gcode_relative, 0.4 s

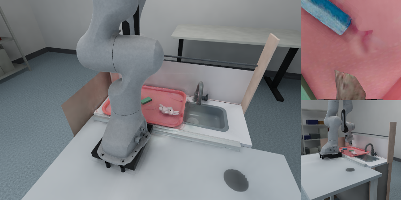R 288 92 86, 20 -21 -96, 80 60 4, 22. Camera -404 -233 541, 76 26 -60, 32 -95 0

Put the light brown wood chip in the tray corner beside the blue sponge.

G91 G1 X4.3 Y20.5 Z-24.9 A-0.4 B0.4 C4.0 S17.3
